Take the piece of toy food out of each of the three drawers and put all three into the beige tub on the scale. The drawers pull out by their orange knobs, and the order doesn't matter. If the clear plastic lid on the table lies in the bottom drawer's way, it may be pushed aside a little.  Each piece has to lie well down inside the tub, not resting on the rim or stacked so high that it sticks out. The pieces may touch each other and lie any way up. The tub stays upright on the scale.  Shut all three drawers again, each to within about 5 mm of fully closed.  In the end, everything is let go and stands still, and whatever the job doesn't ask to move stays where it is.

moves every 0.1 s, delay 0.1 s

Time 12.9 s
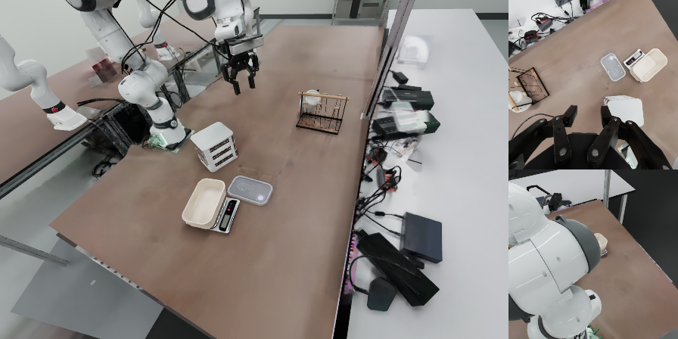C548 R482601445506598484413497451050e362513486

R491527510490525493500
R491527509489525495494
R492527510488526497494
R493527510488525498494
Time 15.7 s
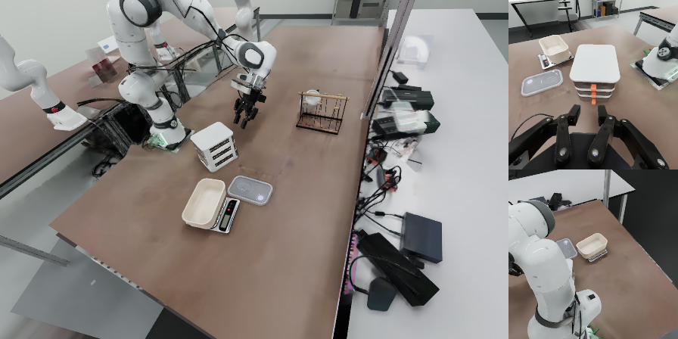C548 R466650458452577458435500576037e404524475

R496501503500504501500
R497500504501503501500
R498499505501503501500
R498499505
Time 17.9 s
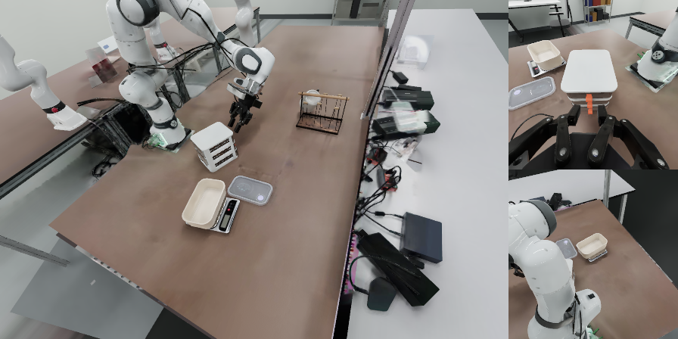C548 R458652453446575461440499580037e403523475

R488500493502496497500
R489500494502496497500
R492500496502496497500
R494500497502496497500
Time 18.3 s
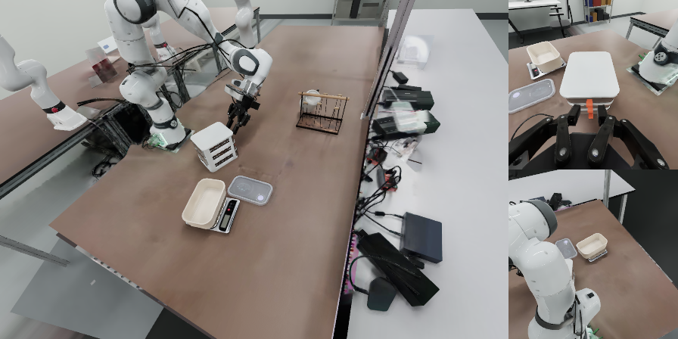C548 R456652452446575461440499580037e401523476

R496500498502496497500
R497500498502496497500
R497500498502496497500
R497500498502496497500
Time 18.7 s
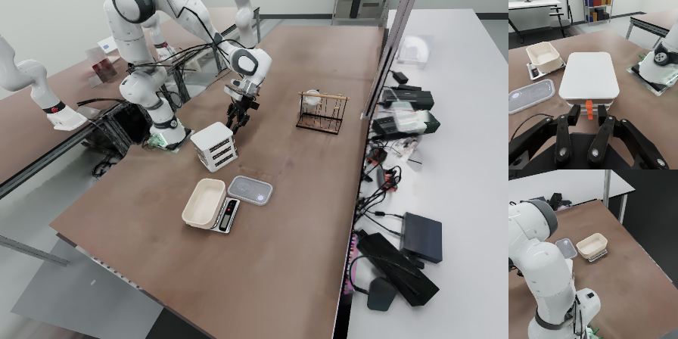C548 R456652452447575461440499580037e400522477

R497499498502497498500
R497499498
R499499499
hold
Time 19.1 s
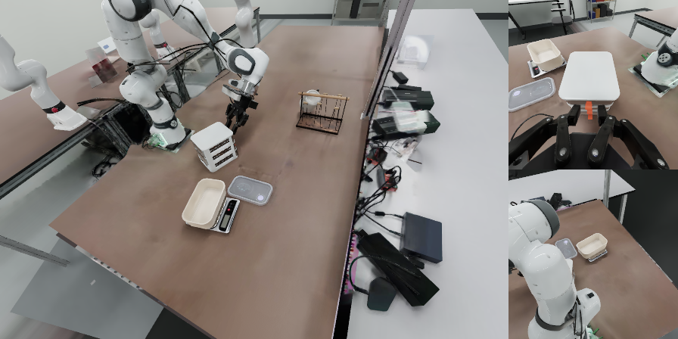C548 R455651452450577460438499578037e398521477

hold
R501502500
R501502499
R501502499
R501502499
R501502500
R501502500
R501502500
R501502500500500500463
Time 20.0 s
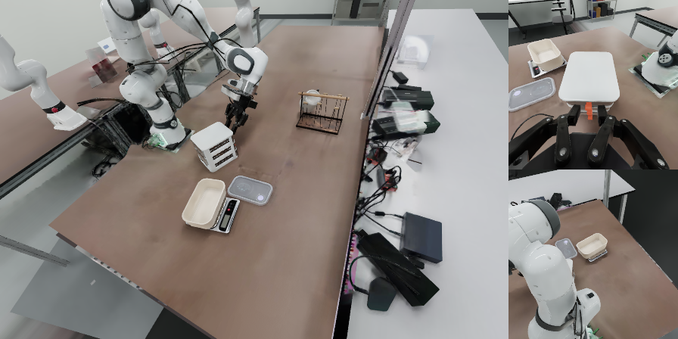C548 R455651451450577461437499578037e397521477

R501501500500500500463
R502501500500500500464
R502500500500500500471
R502500500500500500477
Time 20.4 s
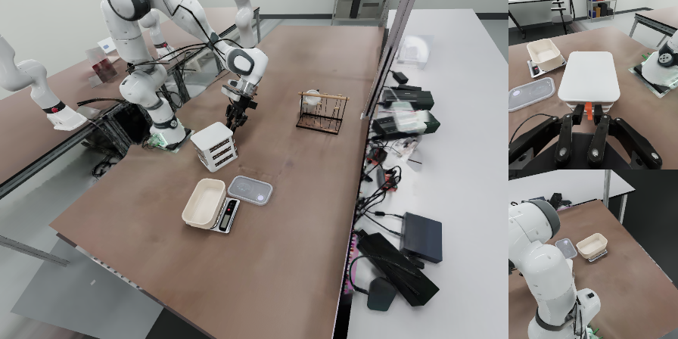C548 R454652451450577461438499578016e398521477

R502499500499500500484
R501499500499500500485
R501499500499500500485
R501499500
R501499500
R501499500
hold
R509499504
R517499509
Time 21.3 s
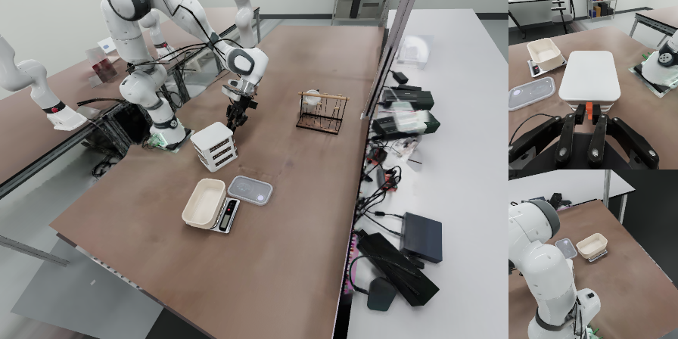C548 R455652452450577461437499578015e399521477

R527499517
R534499524
R531499523
R533499526
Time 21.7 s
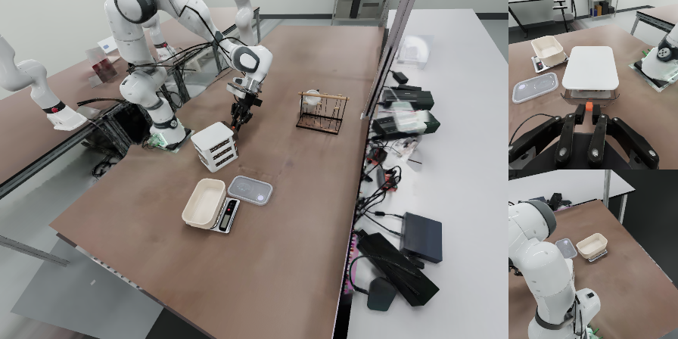C548 R463652457451578460436500577015e403524477

R534499527
R530499524e525516512
R531499525e526517515
R532499527
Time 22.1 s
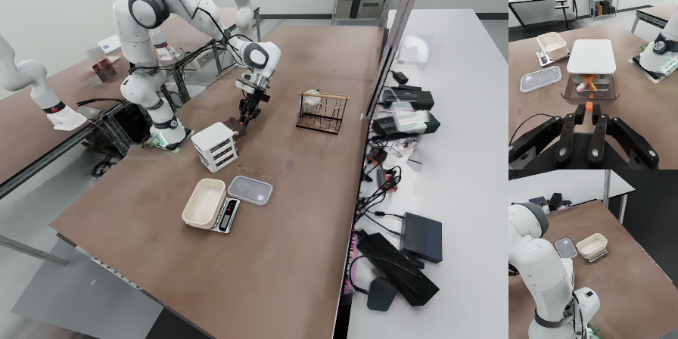C548 R473652464451577459436500577015e410528479

R529499524
R525500520
R517500514
R512500510e511509515
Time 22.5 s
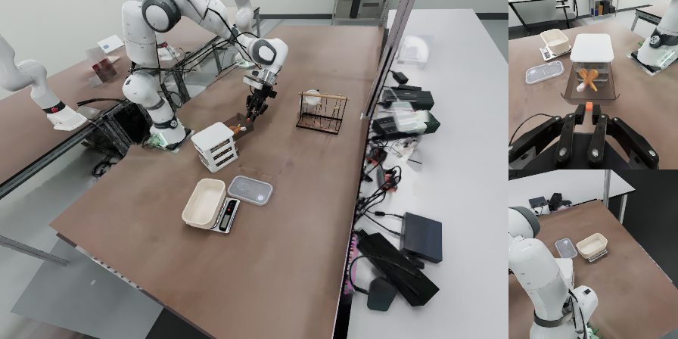C548 R481652471452577459436500577015e416532482

R506500505500502501516e506505514
R503499504500502501516
R500499503501501501516
R499499503501501501511
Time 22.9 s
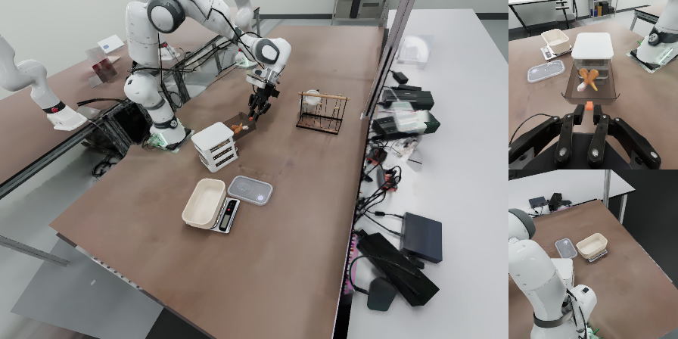C548 R483652472451577459437501577028e418533484

R498498503502501501505
R498498503
R498498503
R498498502
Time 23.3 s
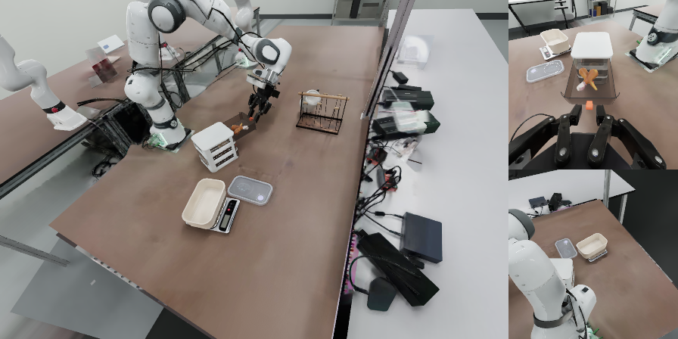C548 R483652472450577460438500578031e418534484

R498498501
R498498500
R498498500
R499498499
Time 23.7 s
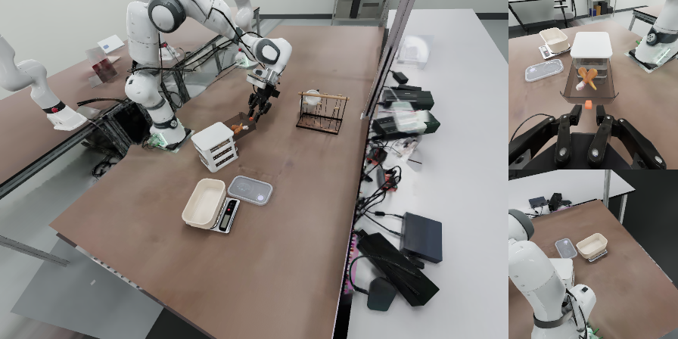C548 R482652472450577461437499578031e418533485

R499484501503500496500
R500470503507500492500
R493463499510500487500
R485462492513500483500
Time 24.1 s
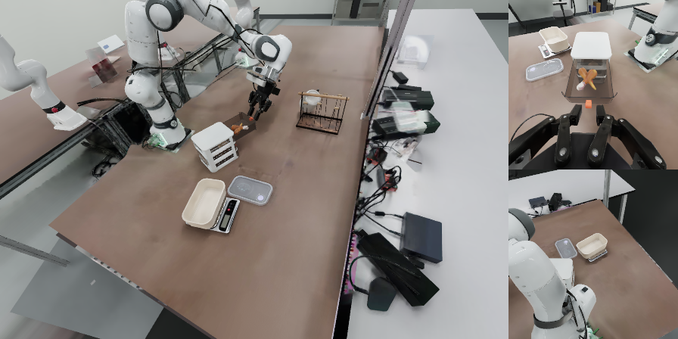C548 R484647474453581464438498578031e413530484

R471476482512500482507
R463490476510500484507
R460502476508500487506
R467507485505499491500
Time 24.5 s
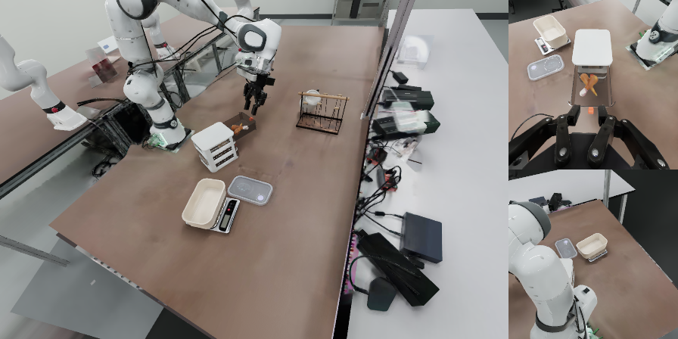C548 R478639468466590475438499578038e398521482

R473509489504499493500
R478508492504499493500
R482507492504500493500
R483505491504500494500
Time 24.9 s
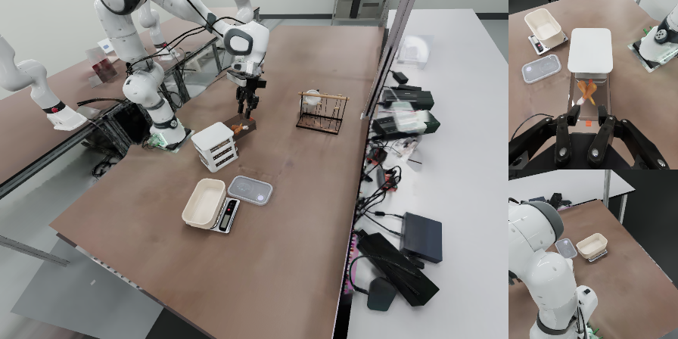C548 R472641465470593478438498578038e388517481

R485504491503500494500
R487504492502499494500
R488504493502499495500
R487504494502500495500
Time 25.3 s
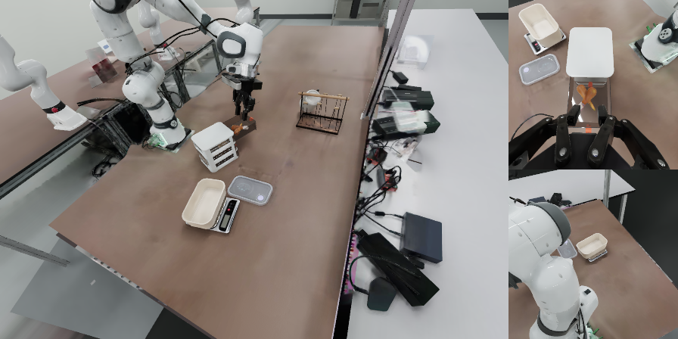C548 R469641462473594481438498578038e384516481

R489504495502500495500
R491504496502500496500
R493503497501500497500
R495503498
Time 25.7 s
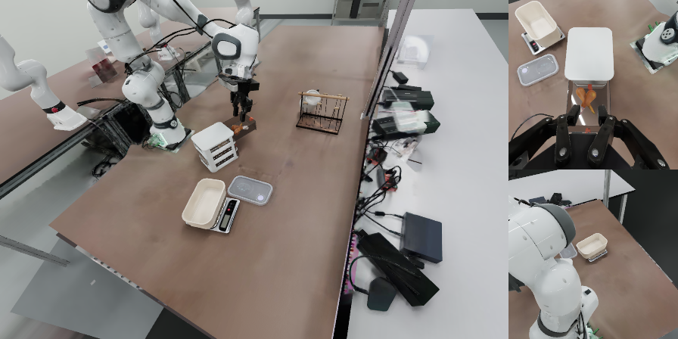C548 R467641461475595482438498578038e381515481

R497504499
R497504499
R497504499
R497503499
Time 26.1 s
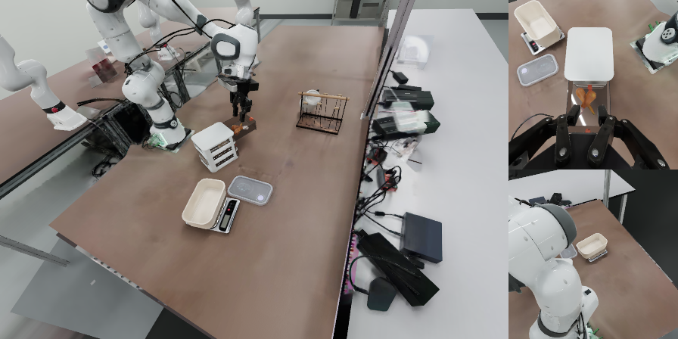C548 R467642461476595482438499578038e380515481

R498501500
hold
hold
hold
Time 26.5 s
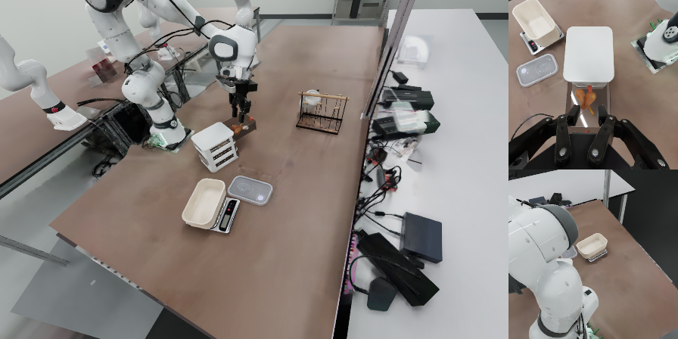C548 R466642461477596482438499578038e379515481

hold
hold
hold
R501506494500506500506
R502511488500512500506
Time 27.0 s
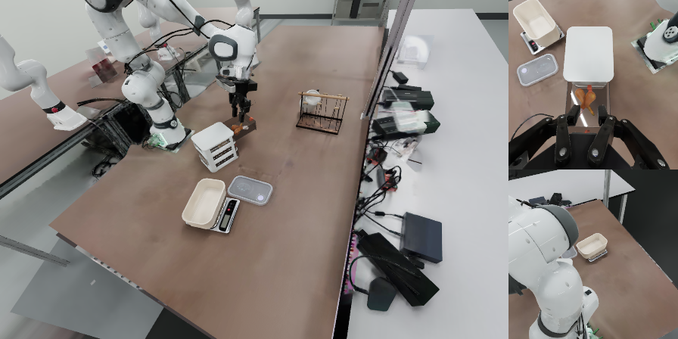C548 R466642461477596483438499578039e379515481

R503516488500511500505
R504521492500508500500
R505521497499505501500
R504519500499504501500
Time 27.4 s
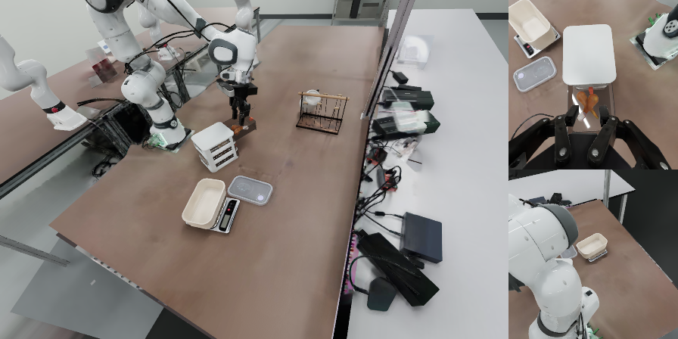C548 R466645458477596485444499583044e381515480

R503515500499503501500
R503512499
R503510499499502500511
R503510499499502500511
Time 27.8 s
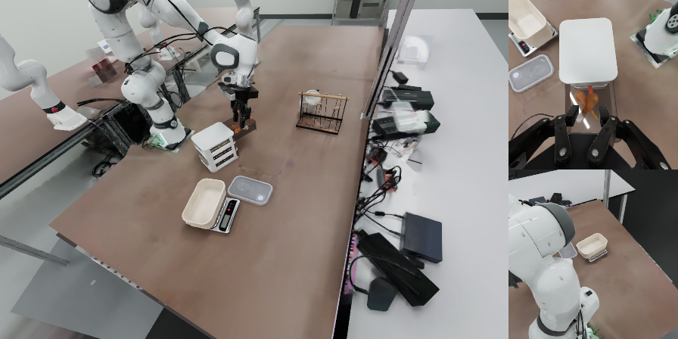C548 R466648458476596486444499583045e383516479

R502512498498502500510
R502513498498503501500
R500514498498503501500
R500514498
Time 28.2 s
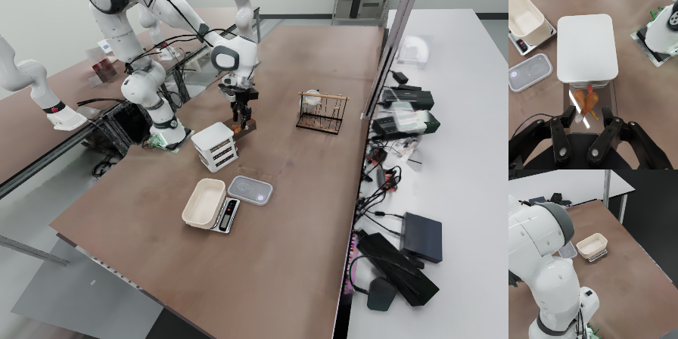C548 R466651459476596486445498583055e384516479

R500512498
R500509497
R501507496
R502505496
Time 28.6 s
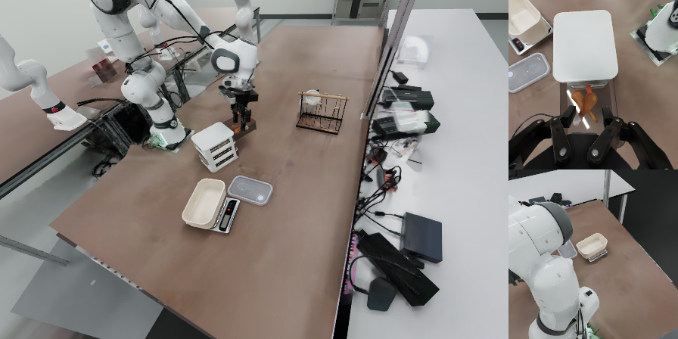C548 R466652459476596486445498583055e385516479

R502505496
R502505496
R502505496
R502504496
R502503496
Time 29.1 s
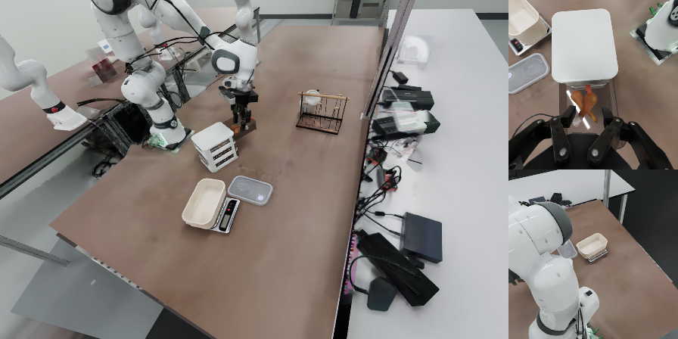C548 R466653459475596486446498584055e386516479

R502501498
R503499499
R503498500
R503498500
